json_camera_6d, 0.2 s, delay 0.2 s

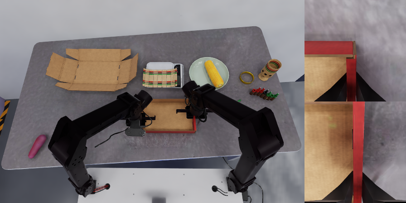R 196 73 891, 6 40 91, 100 0 -7, 8. L -70 102 890, 3 39 92, -100 -1 4, 8. Camera 878, -5 -41 -91
{"right": {"position": [0.196, 0.073, 0.891], "rotation": [0.024, -0.916, 0.401, 0.998, -0.003, -0.066], "gripper": 0.008}, "left": {"position": [-0.070, 0.102, 0.890], "rotation": [-0.021, 0.919, -0.394, -0.999, -0.006, 0.041], "gripper": 0.008}}

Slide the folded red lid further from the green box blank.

{"right": {"position": [0.196, 0.074, 0.892], "rotation": [0.034, -0.916, 0.401, 0.998, 0.010, -0.062], "gripper": 0.000}, "left": {"position": [-0.068, 0.105, 0.891], "rotation": [-0.022, 0.913, -0.407, -0.999, -0.002, 0.050], "gripper": 0.020}}
